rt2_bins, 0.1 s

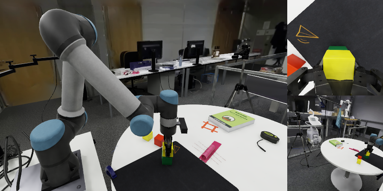R 471 -151 82, 0 0 -100, -56 -83 0, 48. Camera 127 -581 590, 43 83 -37, 88 -47 -3

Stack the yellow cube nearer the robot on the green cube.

0 129 132 141 128 128 122 1
